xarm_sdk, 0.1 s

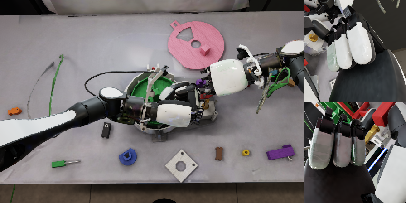R 470 -175 61, -18 11 -98, 8 -99 -13, 17, tips 33 90 71, 37 50 76, 25 72 2, 41 69 -11, 56 66 -23. L 442 -88 130, 55 -44 -71, -53 -84 11, 14, tips 29 -93 71, 31 -57 77, 11 -76 7, 25 -76 -5, 41 -76 -18. Camera 149 -4 856, 33 4 -94, 1 -100 -3
right.set_servo_cartesian([470.1, -174.9, 61.2, -172.6, 9.5, 5.7])
right.set_gripper_position(153)
right.move_thumb(32.7, 89.6, 71.2)
right.move_index(36.9, 49.8, 76.1)
right.move_middle(25.0, 71.8, 1.7)
right.move_ring(40.6, 68.6, -10.6)
right.move_little(56.1, 65.7, -22.8)
left.set_servo_cartesian([442.1, -87.5, 129.8, 171.4, -44.1, -26.4])
left.set_gripper_position(128)
left.move_thumb(29.4, -93.2, 71.4)
left.move_index(31.2, -56.8, 77.2)
left.move_middle(10.8, -76.4, 7.1)
left.move_ring(25.3, -76.4, -5.0)
left.move_little(40.6, -76.1, -17.7)

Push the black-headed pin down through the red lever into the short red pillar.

right.set_servo_cartesian([470.1, -174.8, 61.3, -172.6, 9.5, 5.6])
right.set_gripper_position(0)
right.move_thumb(32.9, 89.6, 71.0)
left.set_servo_cartesian([442.4, -87.6, 126.1, 171.5, -44.3, -26.7])
left.set_gripper_position(0)
left.move_thumb(29.4, -93.3, 71.5)
left.move_index(31.3, -56.7, 77.2)
